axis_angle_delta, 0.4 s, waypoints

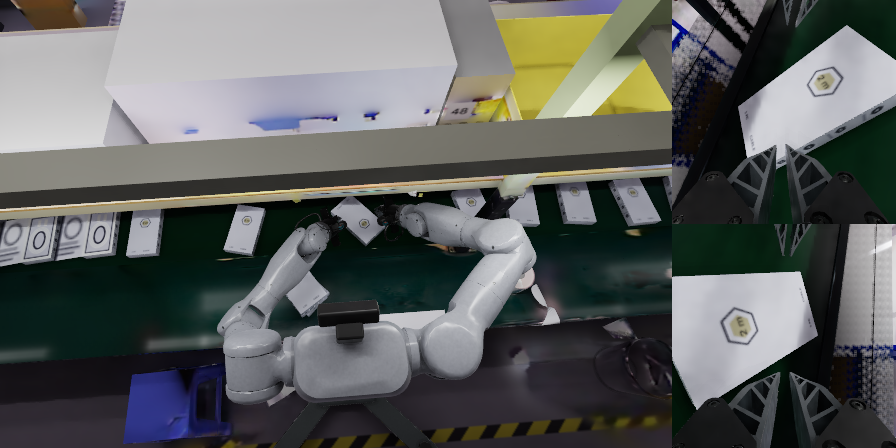R 524 -156 87, 53 47 -70, 71 20 68, 8. L 505 -17 65, 59 -45 -67, -80 -29 -52, 7. Camera -49 25 1273, 41 -2 -91, -7 -100 -1

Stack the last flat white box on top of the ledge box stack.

right position: 3.4 0.2 -1.7; rotation: -0.11 -0.14 0.98 17.6; gripper: 0.7
left position: -3.0 -2.2 -0.2; rotation: -0.37 0.34 0.86 18.8; gripper: 0.7
